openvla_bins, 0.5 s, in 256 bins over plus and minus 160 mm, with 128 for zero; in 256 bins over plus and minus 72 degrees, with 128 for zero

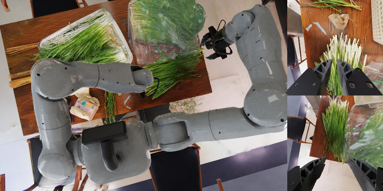R 302 -218 792, -24 13 96, -39 -92 3, 59. L -17 -57 929, 0 3 100, -25 -97 3, 11. Camera 1019, 0 -2 -100

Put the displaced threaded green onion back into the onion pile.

128 128 128 128 128 128 193 95 124 58 129 127 93 34
